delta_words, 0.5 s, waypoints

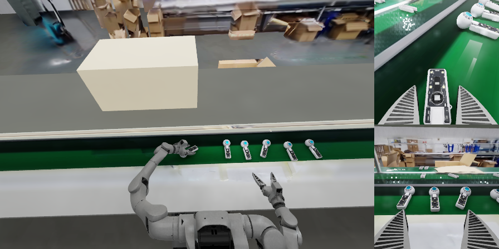R 499 1110 434, 0 36 93, 100 0 1, 119. L -2 1252 723, 61 70 37, 52 0 -85, 80. Camera 1270, -2 78 63, 100 3 0

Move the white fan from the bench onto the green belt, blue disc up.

R left 1 down 1 tipaway 0 L left 20 up 30 near 10 cw 1 open 3
